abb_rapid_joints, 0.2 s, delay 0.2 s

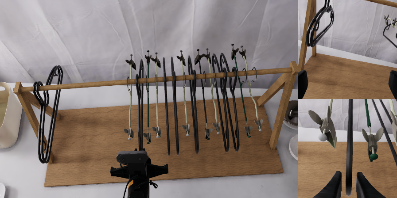R joints 59 121 -102 -67 56 92, 364 126 235, 89 12 -43, 12 -99 -2, 18. L joints 6 4 1 -21 3 8, 190 318 231, 99 14 -4, 14 -97 20, 100. Camera 10 -1 1075, 55 12 -83, 10 -99 -8
T_ROB_R: MoveAbsJ [59.0,121.4,-101.6,-67.5,55.6,92.1], vmax, fine, tool0;
T_ROB_R: g_MoveTo 17.7;
T_ROB_L: MoveAbsJ [6.0,4.0,0.8,-21.1,2.7,7.7], vmax, fine, tool0;
T_ROB_L: g_MoveTo 99.8;

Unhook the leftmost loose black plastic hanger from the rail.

T_ROB_R: MoveAbsJ [58.4,121.3,-101.7,-67.1,54.4,90.9], vmax, fine, tool0;
T_ROB_R: g_MoveTo 14.4;
